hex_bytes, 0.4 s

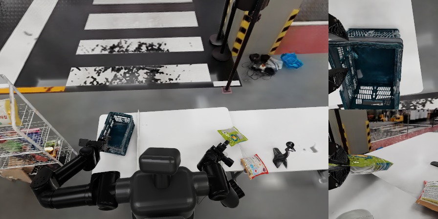R 476 1396 633, 63 47 62, -34 88 -32, 2. L -409 1289 582, 6 88 47, 16 -47 87, 50. Camera 1524, -1 83 56, 100 1 0

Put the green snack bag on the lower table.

A297729D776585B82DFFF800800800800800800760
